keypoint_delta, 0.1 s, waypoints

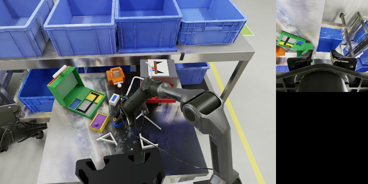R -89 694 444, -64 75 -19, -29 0 96, 13. L -389 577 332, -17 76 62, -97 -1 -26, 43. Camera 739, 0 76 66, 100 0 0

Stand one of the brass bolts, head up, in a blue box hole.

R500501500504500488496500512 L500500501497500498505499500
